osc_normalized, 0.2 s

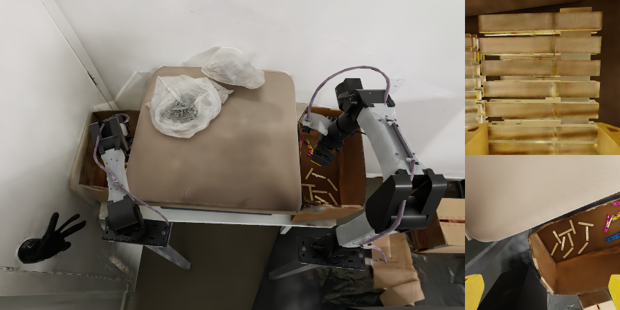R 288 -241 565, 5 20 -98, 94 -34 -2, 93. L 430 585 82, 5 32 -95, 100 0 5, 72. Camera -149 3 1281, 46 3 -89, 11 -99 2

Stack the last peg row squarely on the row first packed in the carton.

[0.000, 0.000, 0.000, 0.000, 0.000, 0.000, -1.00, -0.003, -0.002, -0.108, 0.000, 0.000, -0.005, -0.42]
